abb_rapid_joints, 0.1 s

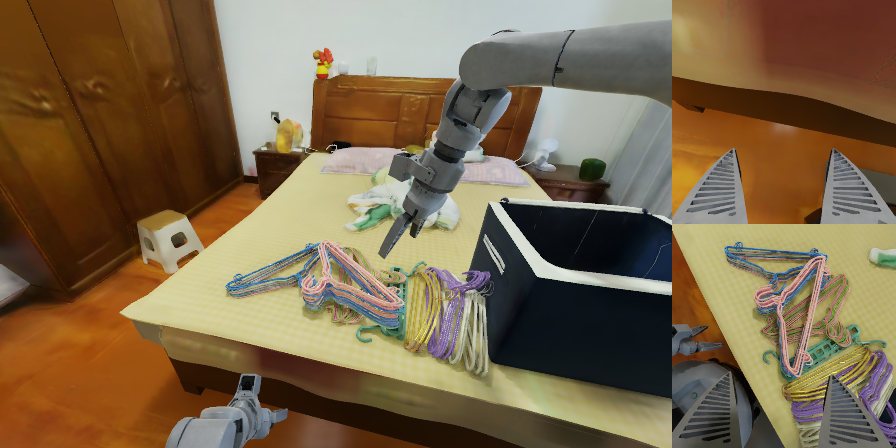R joints 65 -36 -109 -80 97 -73 15, 592 -127 374, 18 21 -96, 70 -71 -3, 119. L joints 68 0 0 -102 0 55 -1, 433 229 -100, 50 -1 -86, -1 -100 0, 119. Base. Camera 42 26 748, 86 0 -50, 1 -100 1
T_ROB_R: MoveAbsJ [65.4,-36.3,-109.3,-80.2,97.2,-73.5,15.4], vmax, fine, tool0;
T_ROB_R: g_MoveTo 119.1;
T_ROB_L: MoveAbsJ [67.5,0.1,-0.2,-102.4,0.5,54.5,-1.0], vmax, fine, tool0;
T_ROB_L: g_MoveTo 118.6;
Set_base [0.0,0.0,0.0];

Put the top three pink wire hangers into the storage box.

Set_base [10.0,3.0,0.7];
